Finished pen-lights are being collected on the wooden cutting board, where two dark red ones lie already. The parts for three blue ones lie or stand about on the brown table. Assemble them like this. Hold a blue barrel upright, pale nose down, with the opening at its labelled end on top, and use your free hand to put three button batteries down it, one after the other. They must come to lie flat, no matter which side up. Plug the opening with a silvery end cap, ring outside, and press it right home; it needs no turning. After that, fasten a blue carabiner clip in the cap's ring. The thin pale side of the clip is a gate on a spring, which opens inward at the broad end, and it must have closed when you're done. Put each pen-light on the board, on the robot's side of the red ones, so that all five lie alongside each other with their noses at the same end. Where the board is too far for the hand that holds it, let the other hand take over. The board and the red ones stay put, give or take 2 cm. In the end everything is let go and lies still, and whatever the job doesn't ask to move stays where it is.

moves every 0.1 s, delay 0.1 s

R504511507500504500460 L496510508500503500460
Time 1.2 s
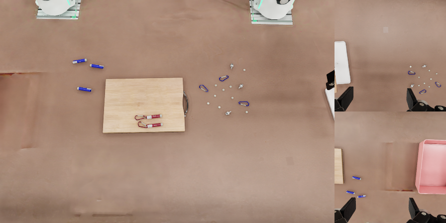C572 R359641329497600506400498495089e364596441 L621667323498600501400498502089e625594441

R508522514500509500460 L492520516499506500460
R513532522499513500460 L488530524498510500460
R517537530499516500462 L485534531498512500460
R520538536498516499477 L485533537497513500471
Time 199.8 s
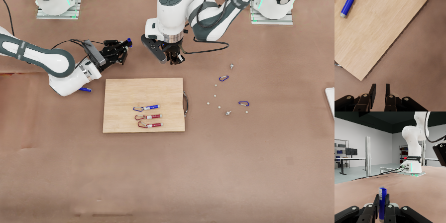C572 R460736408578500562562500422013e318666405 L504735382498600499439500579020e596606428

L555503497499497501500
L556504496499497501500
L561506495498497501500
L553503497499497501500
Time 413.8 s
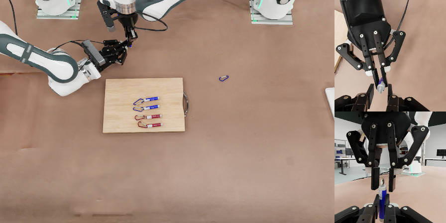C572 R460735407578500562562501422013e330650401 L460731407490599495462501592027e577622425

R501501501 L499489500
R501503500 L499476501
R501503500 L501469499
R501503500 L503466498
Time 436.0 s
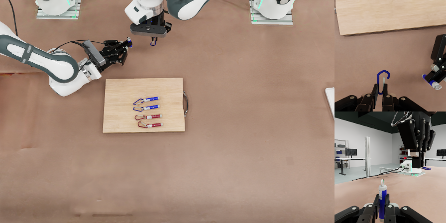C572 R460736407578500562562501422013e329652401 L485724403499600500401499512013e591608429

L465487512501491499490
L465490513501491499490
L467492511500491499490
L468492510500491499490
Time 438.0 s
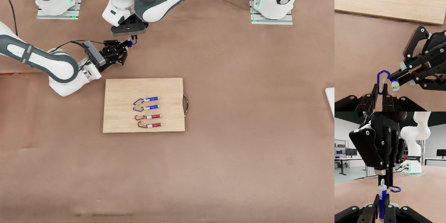C572 R460736407578500562562501422013e329652401 L465732410502600501401502490013e574623427

L495483502
L498485501
R500499502 L501488501
L503491501
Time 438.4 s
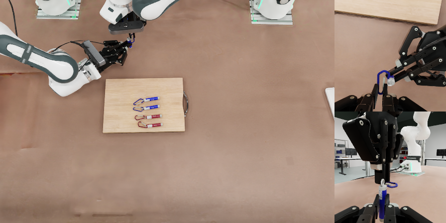C572 R460736407578500562562501422013e329652401 L463729410500600500400500490012e574623428

L505496502
L507499502
L507502503
L506503503
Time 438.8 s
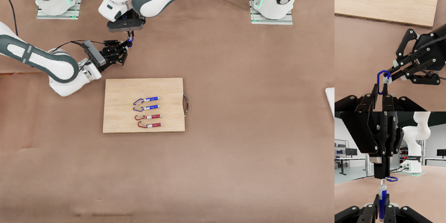C572 R460736407578500562562501422013e329652401 L462727410500600499400500490012e574622428

L505503503
L504502502
L503501501
hold
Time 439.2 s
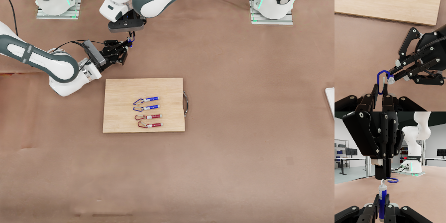C572 R460736407578500562562501422013e329652401 L463728410501600500400501490012e574622428

hold
L499499501
L498499502
L498500501
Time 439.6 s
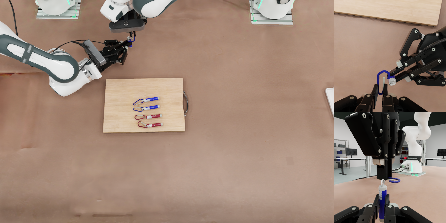C572 R460736408578500562562501422013e329652401 L464728410501600500400501490012e575621428

hold
hold
hold
L498501500
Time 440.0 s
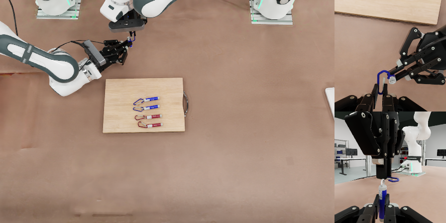C572 R460736407578500562562501422013e329652401 L464727411501600500400501491012e575621428

L497502500
L496503501
L495504501
L495504501
L495504501
L495504501
L495504501
L496504500
L496504499
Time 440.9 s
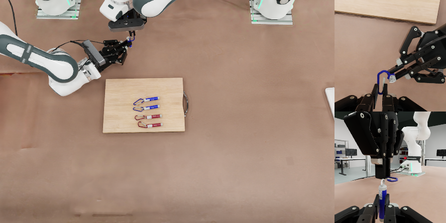C572 R460736407578500562562501422013e328652401 L463727411500600500400500491012e575621428

L496504498
L497503497
L497502498
L497500498
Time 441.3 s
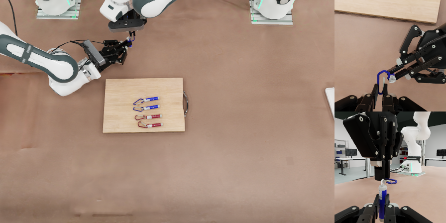C572 R460736407578500562562501422013e328652401 L463728411500600500400500491012e574622428

L497499499
L498499499
hold
hold
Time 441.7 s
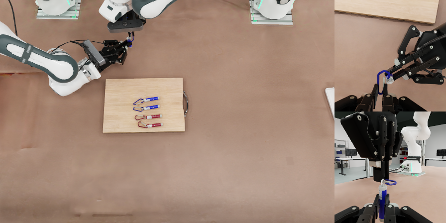C572 R460736407578500562562501422013e328652401 L462728411500600500400500491012e574622428

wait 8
L500499501
L498499502
L498499503
L497499505
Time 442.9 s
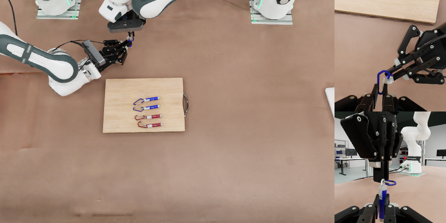C572 R460736407578500562562501422013e329652401 L462728411500600500400500491012e573623428

L498499505
L498500505
L498500505
L499500505
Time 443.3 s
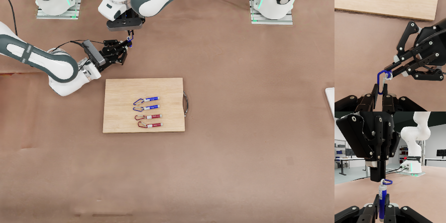C572 R460736407578500562562501422013e329652401 L462728413500600500400500492012e573623428

L499500504
L500500502
hold
hold
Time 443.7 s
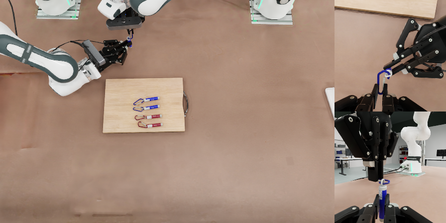C572 R460736407578500562562501422013e329652401 L461728414500600500400500492012e573623429

hold
L500501500
L500503500
L500506500
L500509500
L500509500
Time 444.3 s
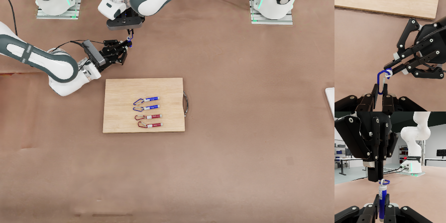C572 R460736407579500562562501421013e329652401 L462729414501600500400501491012e573623429

L500511500
L500512500
R500498501 L500512500
R500498502 L500512500
R500498502 L500512500
R500498502 L500512500
R501498502 L500511501
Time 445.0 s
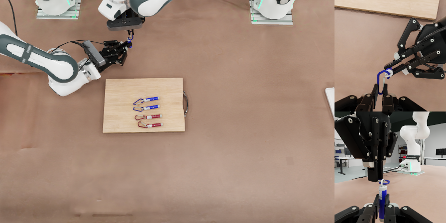C572 R460737407579501561561501421013e328652401 L462729414501600500400501491012e573623429

R501497502 L500510501
R501497502 L501510501
R501497502 L501510500
R501497502500499499521 L501505500
R501497501500499499521 L501499500
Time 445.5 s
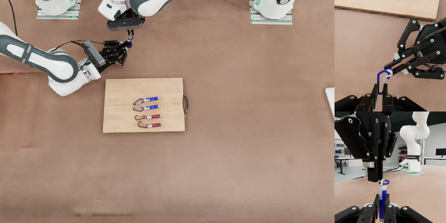C572 R460737407579501561561501421013e328652401 L461730414501600500400501490012e573623429

R501497501500499499521
R500501498500500500512
R490505490 L500493500
R481504484 L500489500
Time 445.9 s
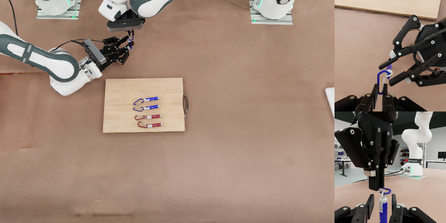C572 R461734408578498563563500422034e328652401 L462730414501600500400501490012e572623428

R470501475 L502488497502504501490
R460498468 L504487493503508501490
R462499471499501503500 L505487493504509501490
R459499471499500504500 L509487489507514500490
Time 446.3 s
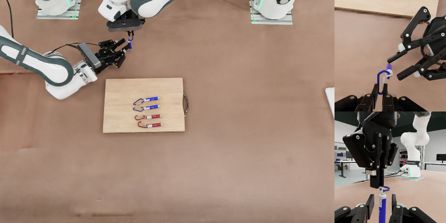C572 R456733403578496562562499421034e326652402 L462730412500600500400500493012e573623428

R458498472499499505500 L512486487510518500490
R464500478499499506500 L510487490510517500490
R470502481499499506500 L509488489512519500490
R475503486499499506500 L509490489514522500490
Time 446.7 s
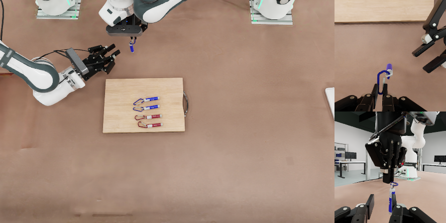C572 R447730395579495561561498421034e322650405 L465728407502600504400502507012e575623425

R480504490500498506500 L509491489516525499490
R483505492500498505500 L508492487517526499490
R485506494500498505500 L507492485514527500490
R487506496499499505500 L505493486511527501490
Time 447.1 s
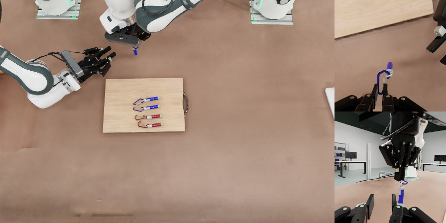C572 R444730393579496561561498421034e322649406 L471726401508599512405504530012e576626421

R489507497499499505500 L505493487509528501490
R490506498499499505500 L507492486506529501490
R490506498499499505500 L508492483504530501490
R490506498499499505500 L508492481504530502490
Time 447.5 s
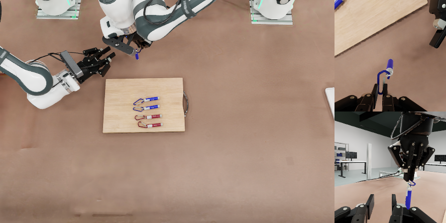C572 R443730392579496561561498421034e322649406 L473726396512598515414503550012e575630418

R491505497500499505500 L509493480504530502490
R493504498500500504500 L510493479504530502490
R496502499 L510494479503530501490
L510494480503530501490
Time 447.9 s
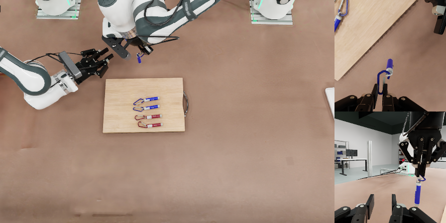C572 R441731392579500562562500421034e322647406 L477726388517598511434503575012e575631417

L510494481503530501490
R502500502 L510494481504530501490
R502500502 L511494481504530501490
R502500502 L512494480504530501490
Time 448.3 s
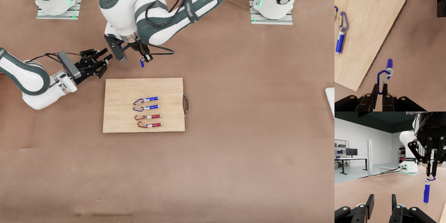C572 R440731391579500562562501421034e322646406 L481726382520598506457503590012e576632416

R502500502 L512495480503530501490
R502500502 L513495481503530501490
L514496483503530501490
L514497484503531500490
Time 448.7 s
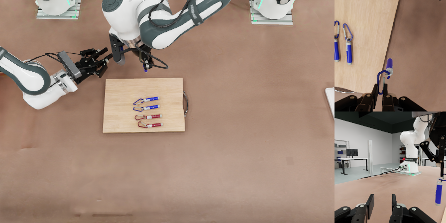C572 R440731392578500562562501422034e322646406 L484725374521598502483502599012e578632414

L514498485502531501490
R501501498 L512498485502531501490
R501501498 L510498490502531502490
R501501498 L509496494501531501490e516482501
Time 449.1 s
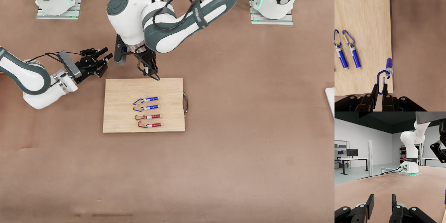C572 R440731392578500562562501422034e322646406 L488727368522598497511500599012e581631412

R501501498 L508495497501532501490e517480502
R501501498 L509493498500532501490
R501500498 L510491497499532500490
R501500498 L512491496499532500490
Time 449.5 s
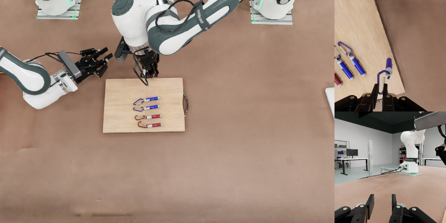C572 R440731392578500562562501422034e322646406 L488729365519598493538499593012e583630411

R501500498 L512491497500532500490
R501500498 L512492498500531501490
R501500498 L512492498500531501490
R501500498 L512493498499531500490
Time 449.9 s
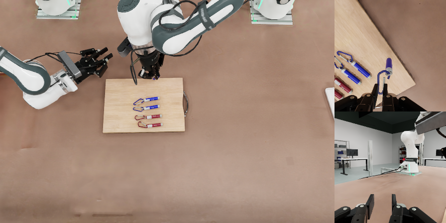C572 R440731392578500562562501422034e322646406 L489729362516598488562499578012e586628410

L512493498499532500490
L512493499499532500490
L511493499499532500490
L512493499499532500490
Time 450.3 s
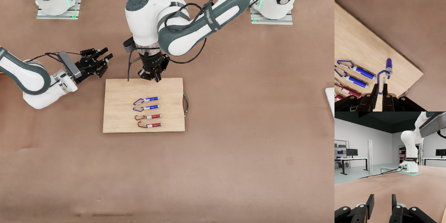C572 R440731392578500562562501422034e322646406 L490730360512598484581499558012e591626409

L512492499499531500490
L512492500499531500490
L512492500499531500490
L512493500499532500490
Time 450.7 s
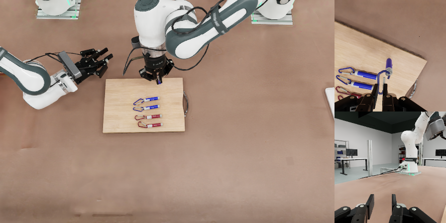C572 R440731392579500562562501421034e322646406 L491731358506598482594500533012e595625407

L512493500499532499490
L511494500499531499490e520485503
L510494501499527500490
L509493502498523500490
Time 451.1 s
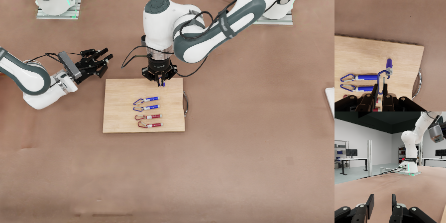C572 R441731392579500562562501421034e322647406 L492732356501598481600500506012e599625405

L510494501498516500490
L511495501498511499490
L510495501498507499490
L509496500498505500490
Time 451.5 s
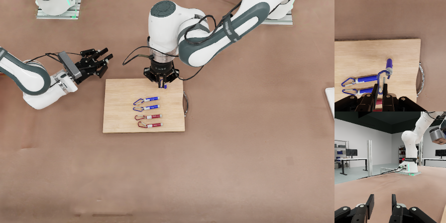C572 R441731392579500562562501421034e322647406 L493734355498598481600500493012e601625405

L508497500498505500490
L508499499499505500490
L508498500499504500490
L507497500499504500490
